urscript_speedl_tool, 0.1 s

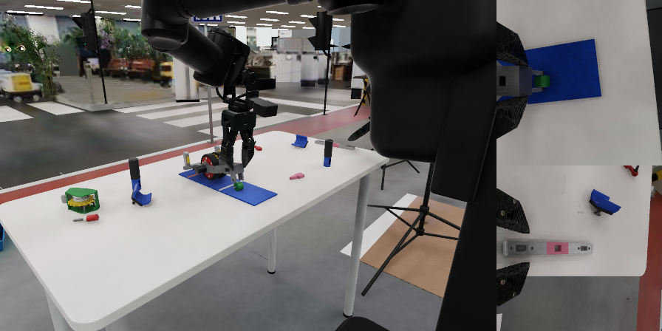R 430 359 1329, -56 71 42, 60 0 80, 40. L -31 325 897, -4 100 3, -77 -1 -64, 40. Camera 403, 0 34 94, 100 0 0

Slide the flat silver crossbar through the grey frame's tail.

speedl(in_tool([0.000, 0.000, 0.000, 0.00, 0.00, 0.00]), a=5) # right
rq_move(148) # right
speedl(in_tool([0.011, 0.003, 0.007, 0.05, -0.08, -0.01]), a=5) # left
rq_move(255) # left
